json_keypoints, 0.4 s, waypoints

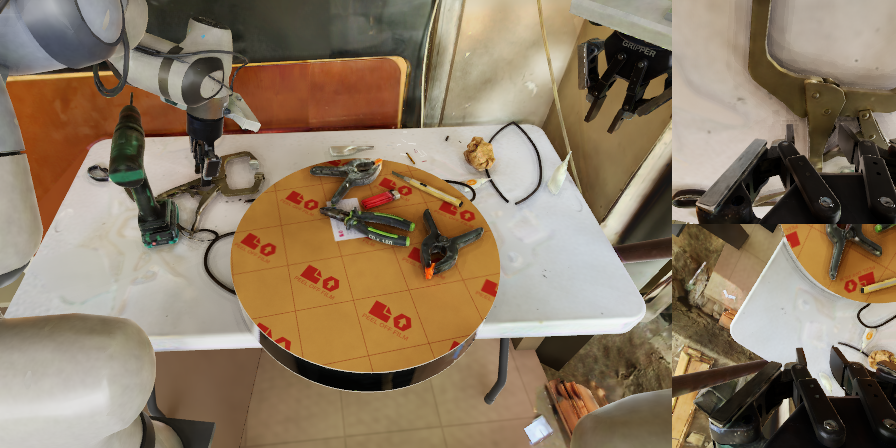R 422 -321 343, -1 0 -100, 73 68 0, 31. L 598 382 23, -16 23 -96, -83 -56 0, 48. Camera -116 -4 694, 66 7 -75, 10 -100 -1
{"right": {"points": [422.4, -321.2, 463.3, 403.4, -338.6, 343.5, 440.3, -304.0, 343.2]}, "left": {"points": [616.9, 355.2, 138.7, 569.8, 363.3, 23.6, 625.7, 401.5, 23.3]}}

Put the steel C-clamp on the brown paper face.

{"right": {"points": [422.4, -321.0, 463.4, 403.7, -339.2, 343.6, 440.4, -304.6, 343.2]}, "left": {"points": [619.0, 354.6, 136.2, 589.2, 374.0, 20.8, 610.9, 388.8, 20.7]}}
